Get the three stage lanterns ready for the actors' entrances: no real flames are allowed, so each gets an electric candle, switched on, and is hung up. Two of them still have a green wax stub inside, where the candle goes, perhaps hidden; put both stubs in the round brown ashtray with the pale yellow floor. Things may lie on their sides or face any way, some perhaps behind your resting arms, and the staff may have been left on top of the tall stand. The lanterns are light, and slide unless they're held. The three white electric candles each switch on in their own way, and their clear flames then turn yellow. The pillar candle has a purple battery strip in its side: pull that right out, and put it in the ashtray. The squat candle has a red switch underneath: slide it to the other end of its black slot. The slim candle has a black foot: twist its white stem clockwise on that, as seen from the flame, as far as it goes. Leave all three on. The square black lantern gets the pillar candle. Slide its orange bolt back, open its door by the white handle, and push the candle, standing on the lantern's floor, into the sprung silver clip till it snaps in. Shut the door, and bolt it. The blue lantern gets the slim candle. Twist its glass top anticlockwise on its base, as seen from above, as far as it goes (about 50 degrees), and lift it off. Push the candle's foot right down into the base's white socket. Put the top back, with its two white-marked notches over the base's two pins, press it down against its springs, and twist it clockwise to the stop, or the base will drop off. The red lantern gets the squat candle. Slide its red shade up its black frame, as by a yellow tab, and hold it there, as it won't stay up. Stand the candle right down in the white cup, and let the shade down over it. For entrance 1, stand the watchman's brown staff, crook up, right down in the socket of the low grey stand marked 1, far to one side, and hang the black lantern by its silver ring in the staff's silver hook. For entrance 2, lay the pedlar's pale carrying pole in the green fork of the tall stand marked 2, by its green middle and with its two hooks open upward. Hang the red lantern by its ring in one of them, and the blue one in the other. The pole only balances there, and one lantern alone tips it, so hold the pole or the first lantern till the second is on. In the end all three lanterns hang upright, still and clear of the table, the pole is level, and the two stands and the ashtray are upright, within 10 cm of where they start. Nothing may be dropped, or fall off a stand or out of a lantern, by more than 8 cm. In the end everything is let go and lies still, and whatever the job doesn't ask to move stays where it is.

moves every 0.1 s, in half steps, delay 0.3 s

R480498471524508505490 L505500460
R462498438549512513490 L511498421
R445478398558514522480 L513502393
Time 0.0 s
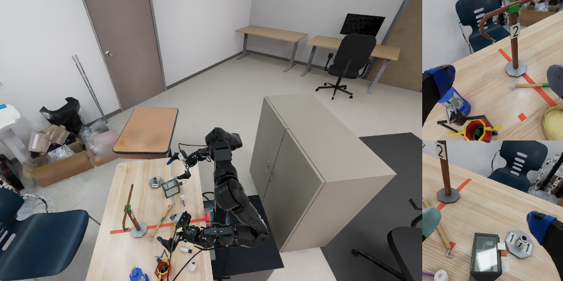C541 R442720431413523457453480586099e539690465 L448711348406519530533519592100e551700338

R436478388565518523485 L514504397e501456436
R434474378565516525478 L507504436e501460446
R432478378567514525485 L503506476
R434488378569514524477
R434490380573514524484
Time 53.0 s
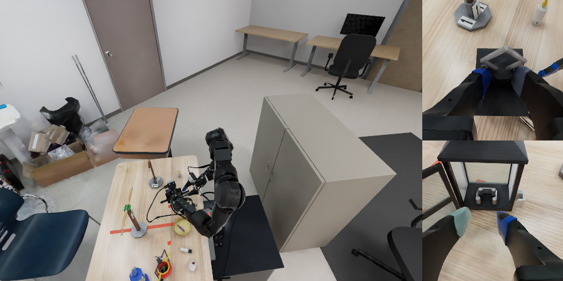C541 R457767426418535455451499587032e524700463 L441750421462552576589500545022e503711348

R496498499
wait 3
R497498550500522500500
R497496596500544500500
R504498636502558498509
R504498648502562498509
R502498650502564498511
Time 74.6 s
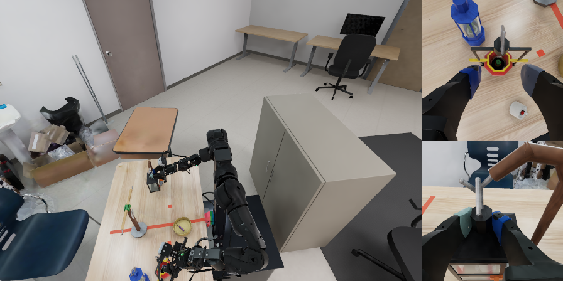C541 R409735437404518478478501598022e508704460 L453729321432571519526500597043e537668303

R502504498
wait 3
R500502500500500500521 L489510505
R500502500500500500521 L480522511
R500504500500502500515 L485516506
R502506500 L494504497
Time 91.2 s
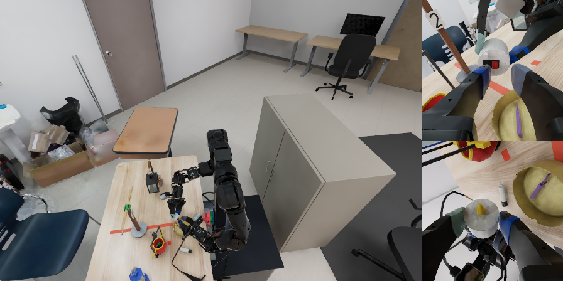C541 R454750377493558419532578553037e509712438 L458749377418495557552536578026e533710338

L525500481
R509508507509490521490 L542504473
R518516517518480543490 L551506465
R532518533524472558490 L534504476
R539518542525470566490 L514502490
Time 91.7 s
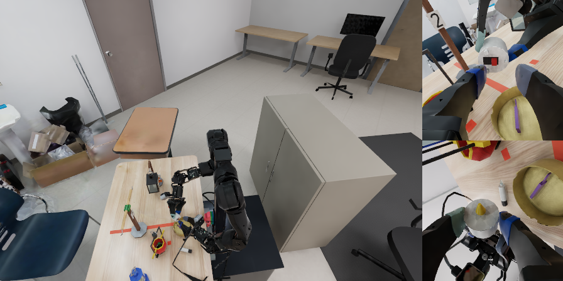C541 R454750377493558419529579554037e510712439 L461749376419494558552536577032e534709337

R544520546523472570490
R548520547521472569490
R550524545521474569490
R551526541519474569490
R552534531517474567490
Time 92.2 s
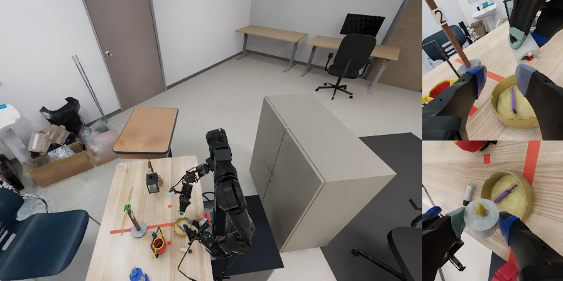C541 R462755386475566429473566571036e520708450 L466750372419495558553536577032e537707335

R551542527515476567490
R550554519514478562490
R545562512512478560490
R527558508508488533490
R506544501503498508490
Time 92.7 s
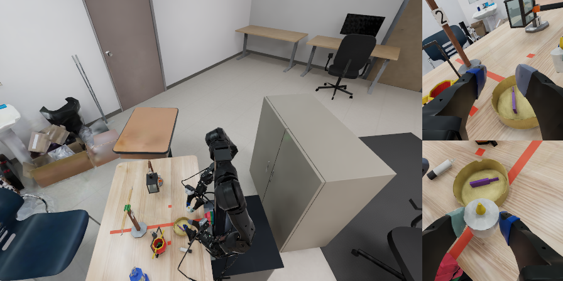C541 R471762395450552431428519567036e530701458 L466750372419495558552536577032e537707335

R490522499
R492510497
R496506501500498502522
R497506504502498500522
R496504501502500500516
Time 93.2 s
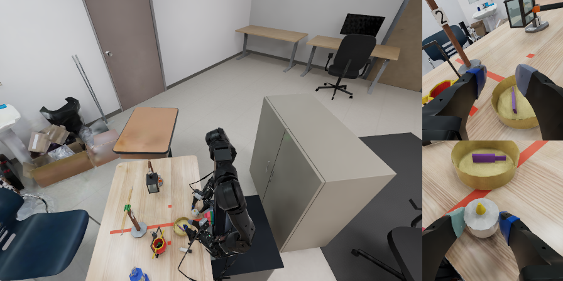C541 R477773396445545430422501562036e528704455 L466750372419494558552536577032e537707335

R496498499
R496498499
R496498499
R496498499
R496498499
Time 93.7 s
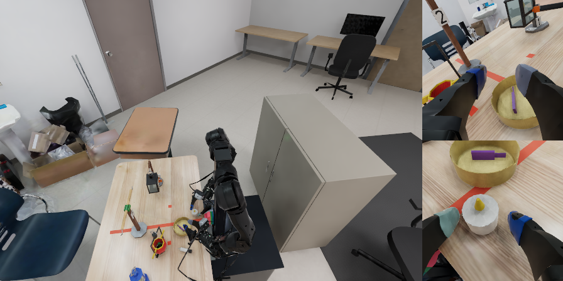C541 R477774396445545430422501562057e527704454 L466750372419494558552536577032e537707335

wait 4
R517482523
R534466545
R515440512504492499493
R476418466508484499493
R419410424501480504490
R394432417502480502493
R374456420504478503490
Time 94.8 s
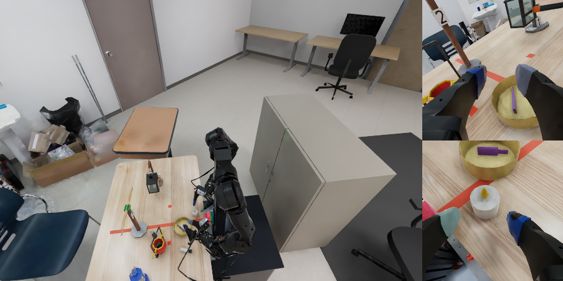C541 R480767399449549430419499558053e529700460 L466750372419494558552536577032e537707335

R370466418500474502493
R369492438502464498486
R371512456505456497489
R411520472506474499494
R457520476504492499500
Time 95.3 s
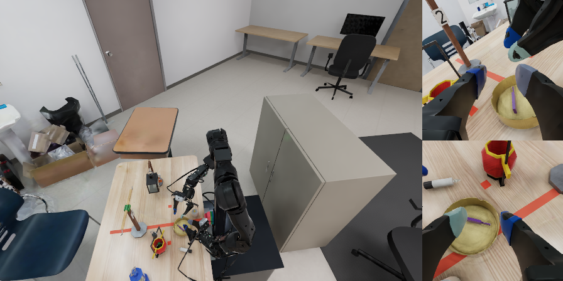C541 R454755380467551421408499538037e511707454 L466750372419494558552536577032e537707335

R500518482e475494489
R505510495e486494502
hold
R497502504
hold
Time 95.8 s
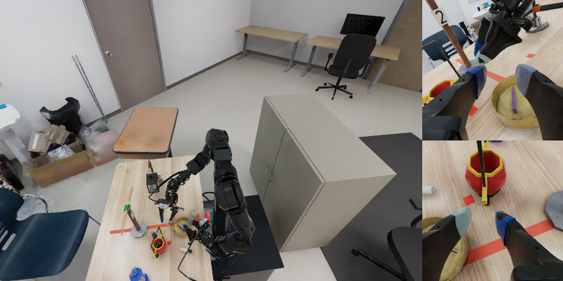C541 R440758372481553417402500522029e490707444 L466750372419494558552536577032e537707335

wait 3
R496512481
R491524460
R493528447
R493526449
R496516473500498500471e473490474
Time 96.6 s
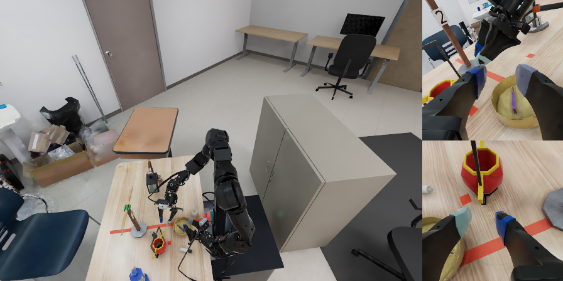C541 R438760371480554418403500523029e488707443 L466750372419494558552536577032e537707335

R499506492500498500471e482490498
R502504502502498500485
R499504504502500500495
R499504504502500500495
R499504504502500500495
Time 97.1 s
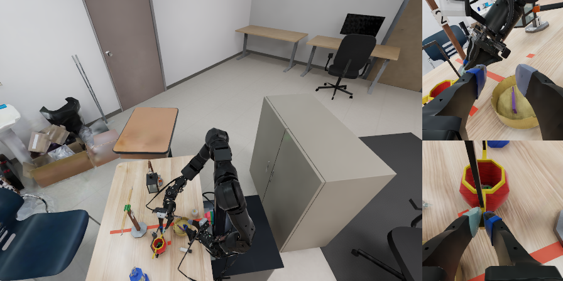C541 R438763362482552417402500522006e483706435 L466750372419494558552536577032e537707335

R499504504
R500502502
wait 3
R500486502
R500468502
R502450500
R505434491
R504422482492498501495
R504422484492498501495e494490529
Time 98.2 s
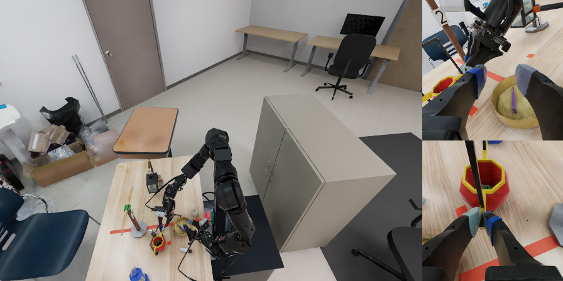C541 R437761365481556420403499523006e483705438 L466750372419494558552536577032e537707335

R504434486492498501495e488488527
R506448489495494503495
R504464486494496503495
R502476486492498503495
R502484486494498501495
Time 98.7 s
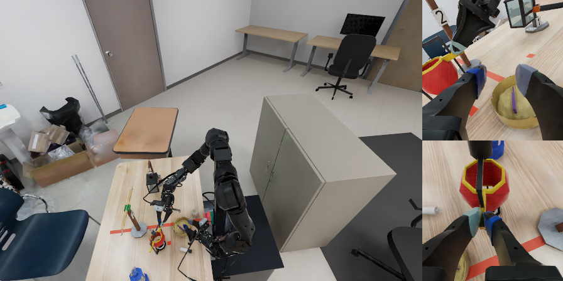C541 R437748365481556420403501523006e484704445 L466750372419494558552536577032e537707335

R504484486494498501495
R504486488494498501495
R504486488494498501495
R503488490
R503492492
R501496496
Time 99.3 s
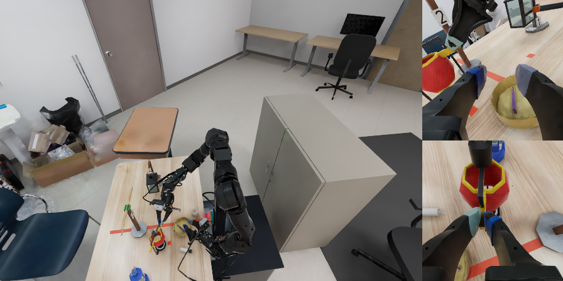C541 R437746365481556419403500523006e483704446 L466750372419494558552536577032e537707335

hold
hold
hold
R500492502496500499495 L473518474509488479500
R499488506492500499495 L446538450518474458500
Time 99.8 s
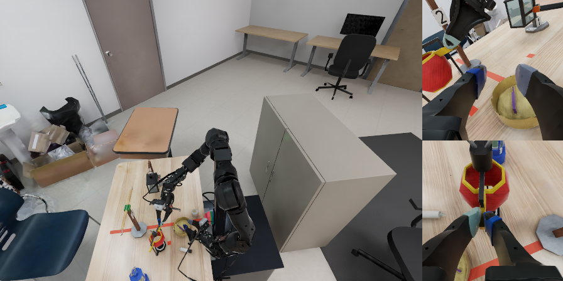C541 R437745364481554418402500522006e483704446 L466750372419494558552536577032e537707335

R501490506 L425552429518466454500
R499498508 L414556422518464460500
R501502504e490490511 L419560428515458462500
Re488490511 L433558442511454463500
L463534473507474479500
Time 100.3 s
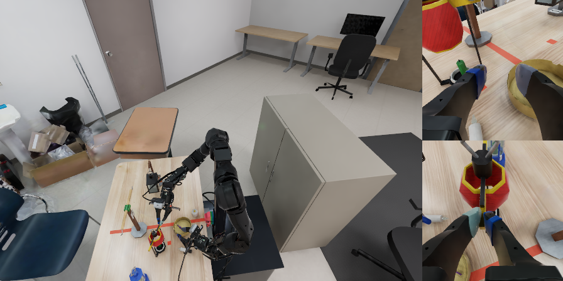C541 R437743364481551416402500522006e483704447 L456758361410512542544513589032e535708336

L485506492503492494500
hold
hold
hold
hold
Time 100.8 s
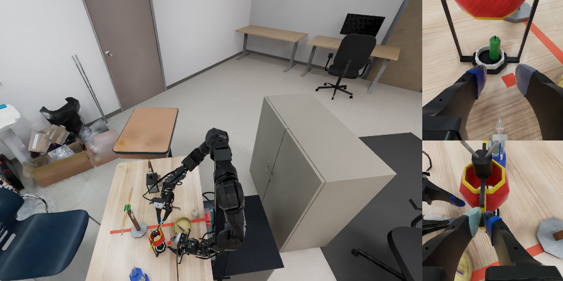C541 R438743364482551416402501522006e482703448 L445767352407529522523499597032e529711340

hold
hold
hold
L482506502
L463512503498498500500
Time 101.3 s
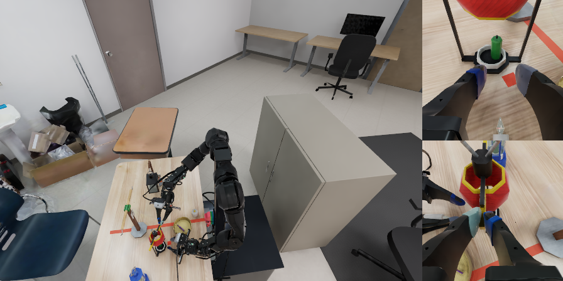C541 R438743364482551416402501522006e482703448 L445767352407529522523499597032e529711340

L447512507
L443512516498500500500
L450510513
L460506513
L481504509500500500475
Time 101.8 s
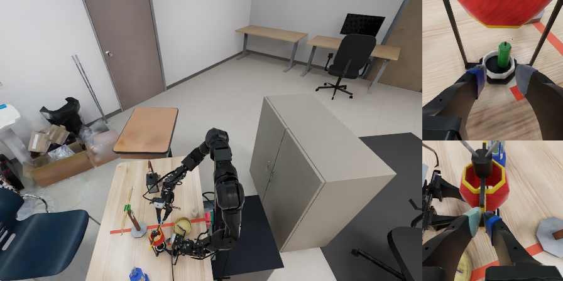C541 R438743364482551416402501522006e482703448 L439769351407530520521500598032e523712342

L493500507500500500475
L499500504500502500486
L501500504500502500492
L501502504500500500492
L501502506500500500492
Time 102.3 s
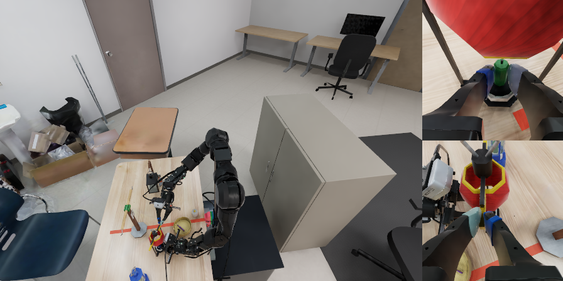C541 R437743364482551416402501522006e482703448 L431770352407530519520501598015e515713344

L501500504
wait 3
L500484500
L502468500
L533468492
L561478480
L581490481
L581490485
L565468525499510492490
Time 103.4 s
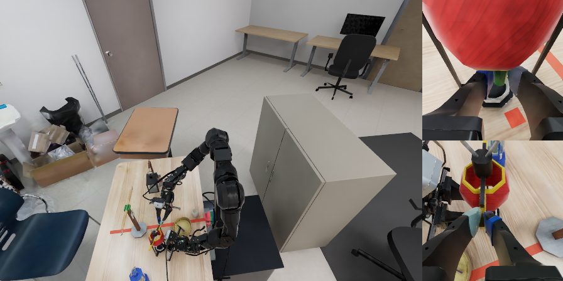C541 R437743365481551416402501522006e482703448 L435765354407529520522501598015e522712342

L552450564498518486490
L546446593500520486490
L550462604498520486490
L540494606496516483490
L526514604496512483490
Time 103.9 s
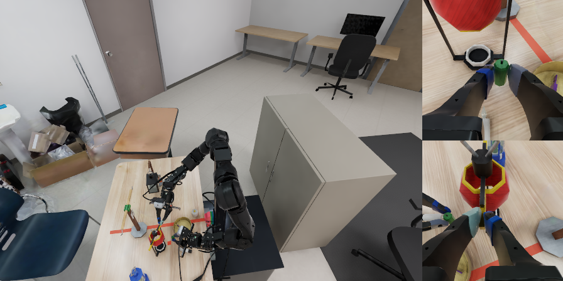C541 R437743364481551416402501522006e482703448 L451760359411538526528501596015e539708339

L513538568500506488490
L499550524
L499548496
L499534494
L498518500
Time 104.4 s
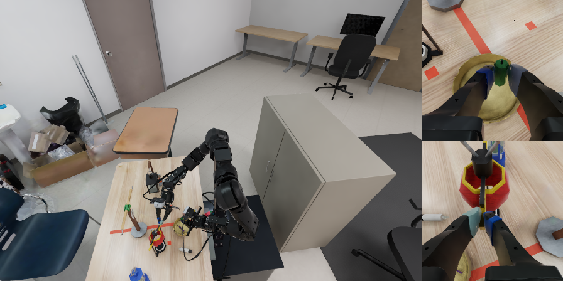C541 R437743364481551416402501522006e482703448 L459762382420549535539498592015e543708344

L498510500
L498504502500502500516
L498500500500502502516
L498498500500500502512
hold
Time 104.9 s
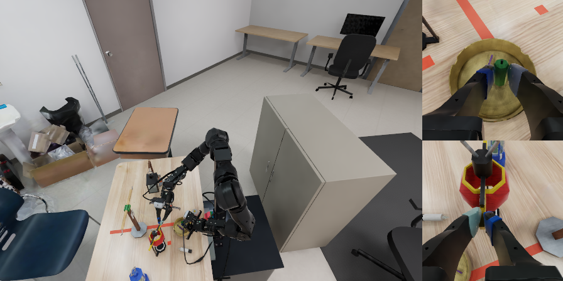C541 R437743364481551416402501522006e482703448 L459769380420550533538500592016e540709345

hold
hold
L502464500
L502426500502502500500
L554440515514524518517
L612478525524544532517
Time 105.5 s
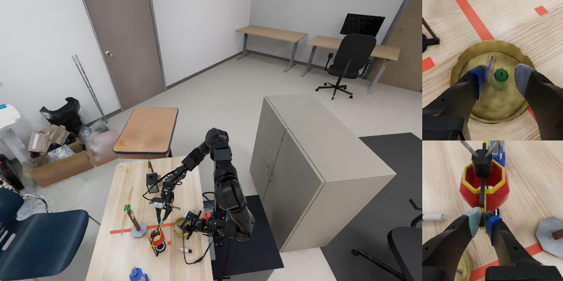C541 R437743364481551416402501522006e482703448 L459768381420550534539500592029e540709345

L641552533514554518521
L622588541504556513513
L558570534499536506508
L547568529492524487500
L546558520486516484500
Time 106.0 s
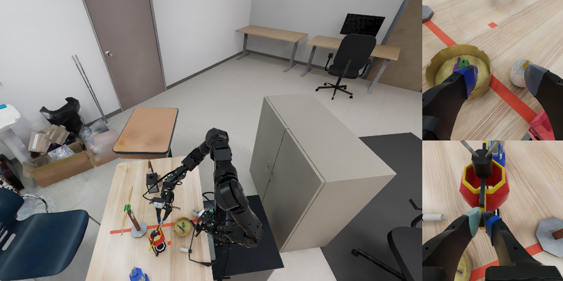C541 R437743364481551416402501522006e482703448 L475760387424525560562499578053e545704337

L549560511478512483500
L547560508476512483500
L549560509476512483500
L547560508476512483500
L547560508476512483500
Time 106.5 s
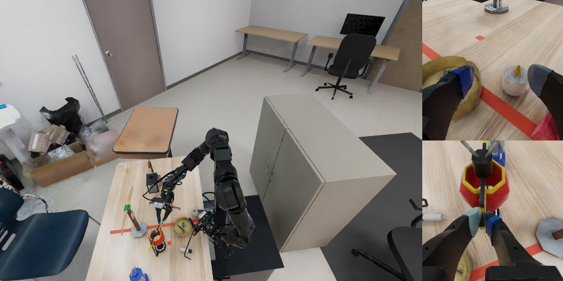C541 R437743364481551416402501522006e482703448 L475761390428515568569498573058e538709339

L547560508476512483500
L547560508476510483500
L547560508476510483500
L547558508476510483500
L547558508476510483500
L547560508476510483500
L547560508476510483500
L500500500500500500500
hold
L509500493
L509502493
L508502497e505498497
L508504499
L508504499
L489494490
L470484482496504497500
L479484473475518489500
L494486467456532480500
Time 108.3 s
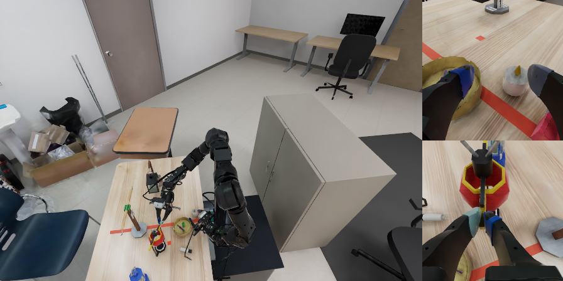C541 R437743364481551416402501522006e482703448 L475761390429515568569498573058e538708338

L490484486451536477500
L482488514449536475500
L484486532451534475500
L495492536449534475500
L525498536453530473500
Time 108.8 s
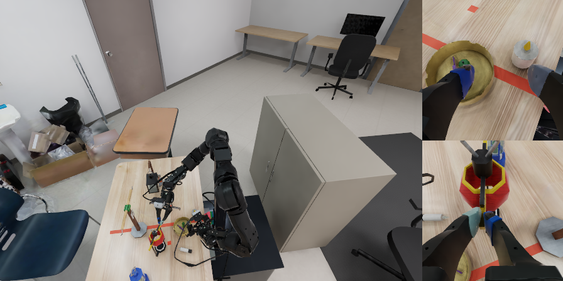C541 R437743364481551416402501522006e482703448 L474762384452552571584503555058e538704328

L544500530457526476500
L531510524476516487500e468512510
L509518525494506497500e466506497
L491516505
L494508497
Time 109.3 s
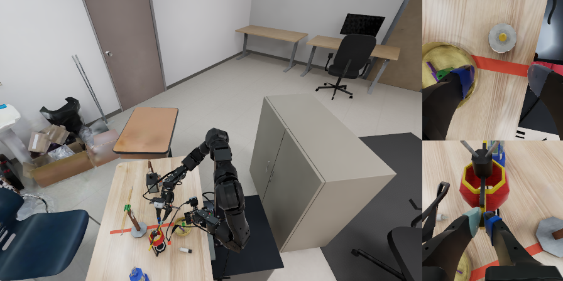C541 R437743364481551416402501522006e482703448 L479764389483586549595500532058e531708333

L496500501
L494498501
L494498499
L494498499
L496498501
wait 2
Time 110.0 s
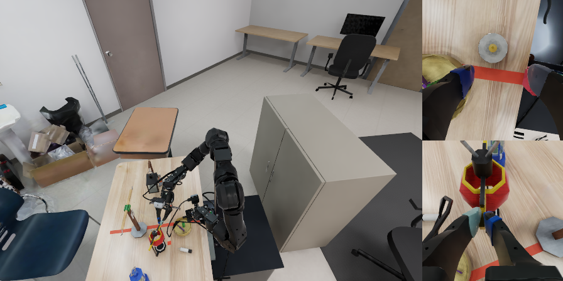C541 R437743364481551416402501522006e482703448 L480766394486587548596499529058e526709333

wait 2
L488518511
L479538521
L482546528
L491544525
L498528512500500500465
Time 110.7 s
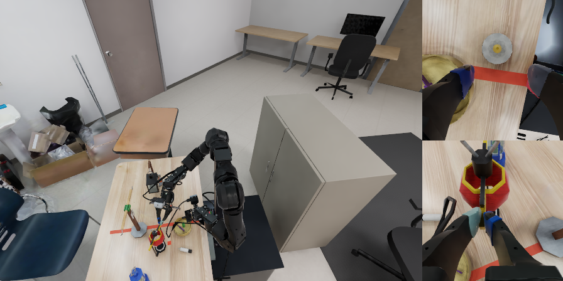C541 R437743364481551416402501522006e482703448 L479767394486587547596500529058e526709333

L501510504500500500465e487498494
L502502500500500500478e489498490
L500500498498502500488
L500500498500500500488
L502500500500500500488
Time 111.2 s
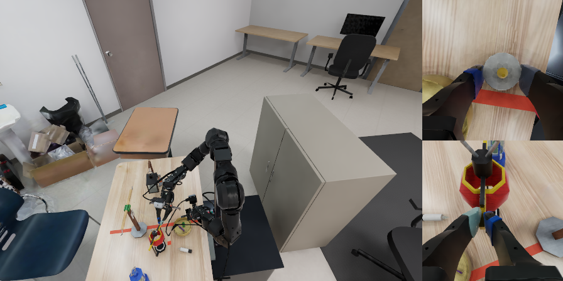C541 R437743364481551416402501522006e482703448 L476774399485586549596500529036e521712338

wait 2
L500480498
L501462496
L496440467509498505490
L497430435515494508490
L492438396513490510490
L488442393515490510490
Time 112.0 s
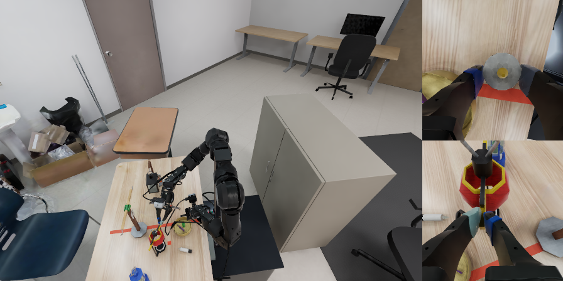C541 R437743364481551416402501522006e482703448 L476770398485586549596500530036e521710335

L485456375509488507490e516416409
L485464371507486505490e509410418
L482478364502484502490
L480488362502482500490
L481502360498478498490
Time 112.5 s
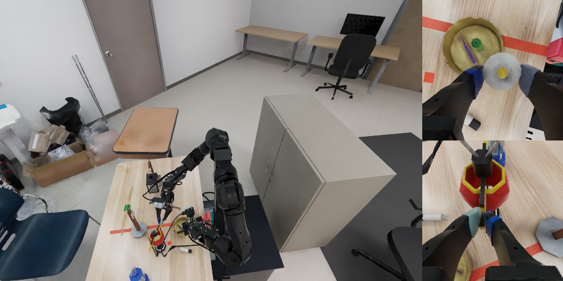C541 R437743364481551416402501522006e482703448 L473756371474578557592502539036e528695314

L479512358496474497490
L476534368493466491490
L471554371488456486490
L471568431486454486490e480538515
L480576485486456484490e480550526
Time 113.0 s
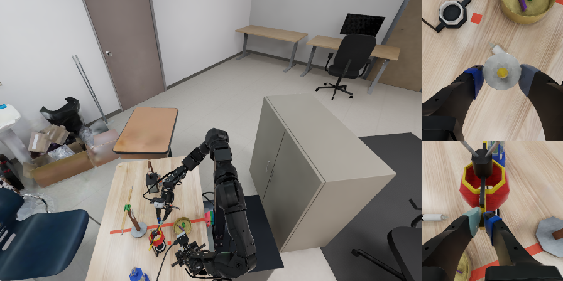C541 R437743364481551416402501522006e482703448 L468755338464578552583501555036e529682305

L494566517493476489490
L496548512499492496490
L497530495
L494518497
L497508504502498500523
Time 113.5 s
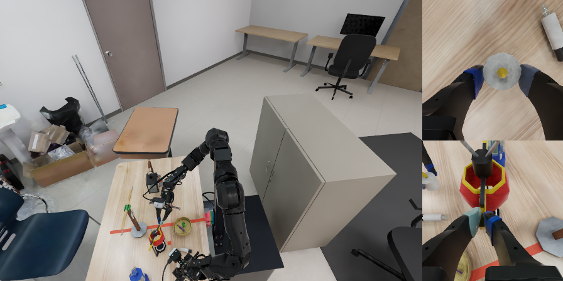C541 R437743364481551416402501522006e482703448 L463770327460586533563499578036e526690309

L501502504502500500523
L500500502500500500516
hold
hold
hold
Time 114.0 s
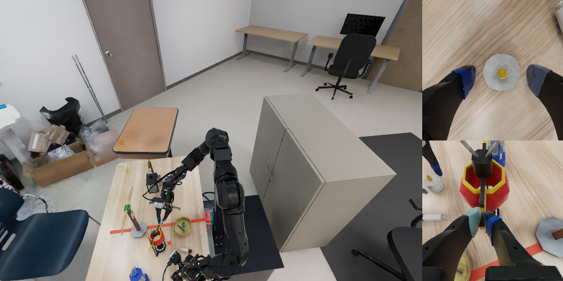C541 R437743364481551416402501522006e482703448 L463774326460587531561500579055e524693311

L515470490
L527440479502500502500
L531448480510486530500
L529470498522472558500
L551504511528464558500
L552520503527456556500
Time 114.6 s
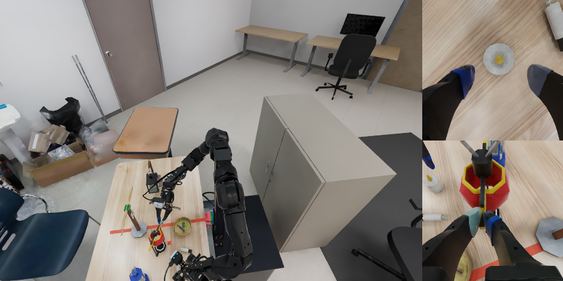C541 R437743364481551416402501522006e482703448 L465767323455583531559502581057e528688309

L541528497527450554500
L533534494527448552500
L507530495514466528500
L480524497503486506500
L477504491
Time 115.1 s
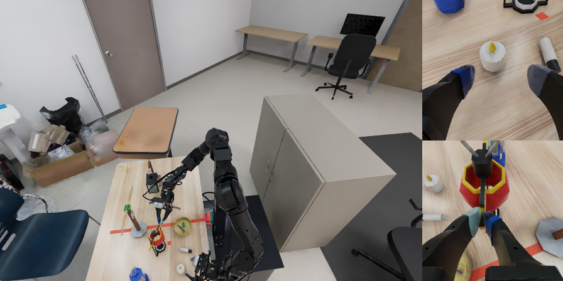C541 R437743364481551416402501522006e482703448 L473766325410538522524502597057e539695318

L490500497
hold
hold
hold
hold
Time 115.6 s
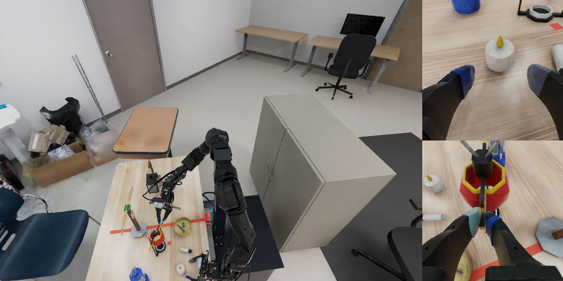C541 R437743364481551416402501522006e482703448 L471770324405529513514501599057e536703326

L479506503
L457514504
L447514505
L451516503
L473512502498502500466
L490504501500502500466
L500500498500500500479
L502500500500500498488
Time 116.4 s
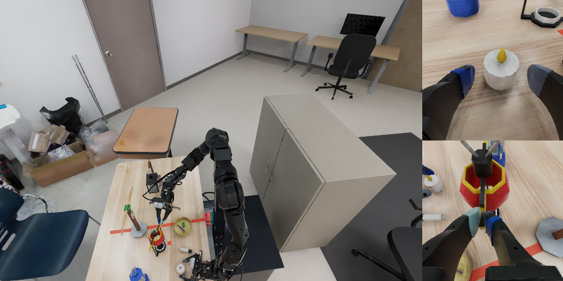C541 R437743364481551416402501522006e482703448 L462773325405529513513500599051e529707329

L502500500498500500488
L502502500498500500488
hold
hold
hold
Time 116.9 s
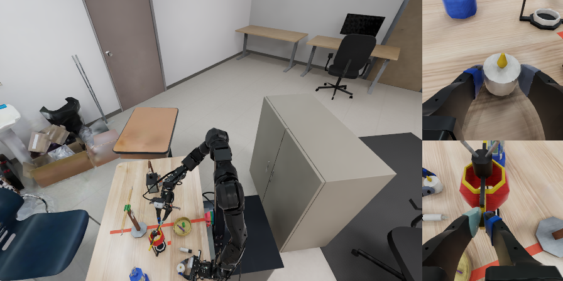C541 R437743364481551416402501522006e482703448 L462773326405528513514499599036e527707330

L500482502
L497464506
L477454551502508502490
L455452597503514505490
L437472621504512503490
